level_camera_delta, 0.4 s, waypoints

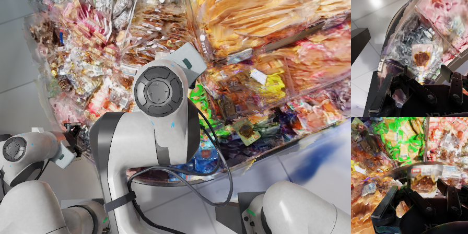R -23 641 300, 0 88 48, -99 -5 10, 65. L -366 1038 209, 22 94 26, -4 -26 96, 78. Camera 1852, 0 96 28, 100 0 0

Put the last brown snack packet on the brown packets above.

R488482568500491500499 L500500500500500500499
